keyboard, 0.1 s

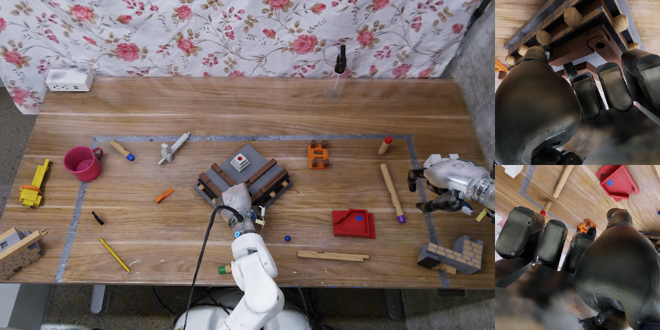R 378 770 349, -26 97 -2, 9 0 -100, 28, tips 1 -152 239, 2 -189 239, 9 -150 145, 31 -152 139, 49 -153 126. L 17 968 434, 33 86 38, -71 -3 70, 22, tips -31 155 224, -30 186 222, -17 159 128, 3 163 122, 21 171 111. Camera 1041, 0 87 49, 100 0 0

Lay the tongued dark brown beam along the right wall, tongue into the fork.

R> z2 L> a1 r3 s1 z3
